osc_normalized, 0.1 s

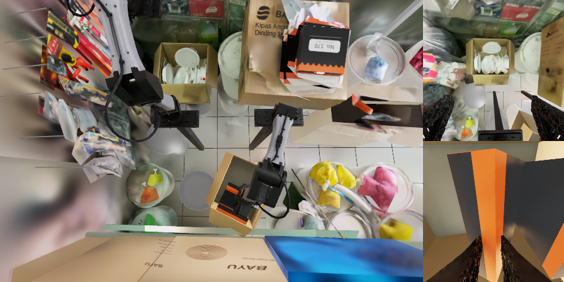R -358 -84 -273, -6 8 -99, -88 46 9, 25. L 277 268 310, 46 -3 -89, -3 -100 1, 94. Camera -259 4 850, 18 7 -98, 1 -100 -7

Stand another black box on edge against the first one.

[-0.024, 0.012, 0.051, 0.008, 0.013, 0.000, 0.56, 0.000, 0.000, 0.000, 0.000, 0.000, 0.000, -1.00]
